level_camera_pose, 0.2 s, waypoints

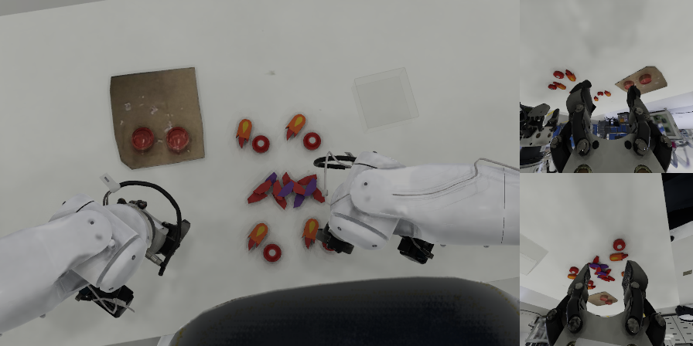R 129 1004 99, 0 100 0, -43 0 -90, 59. L -153 977 96, 14 97 19, -81 0 59, 59. Camera 1088, 0 98 17, 100 0 0
R532751275500600500457500410059 L462744274514597519419500559059

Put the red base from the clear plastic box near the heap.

R545748280500600500456500410060 L462744274513597518419500558060
